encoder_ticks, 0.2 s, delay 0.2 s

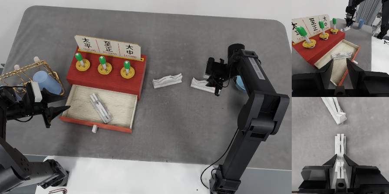R joints -5 121 96 -59 -20 -81, 430 -287 44, 8 33 -94, 97 -24 0, 20. L joints 35 83 55 -72 61 99, 255 286 158, 40 -78 -48, -86 -50 8, 38. Camera -1 -8 876, 38 0 -92, 5 -100 2
1995,3427,3145,1377,1820,1127,20,2442,2990,2671,1224,2745,3173,38

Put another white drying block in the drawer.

2002,3401,3186,1312,1822,1136,3,2442,2990,2671,1224,2745,3173,39
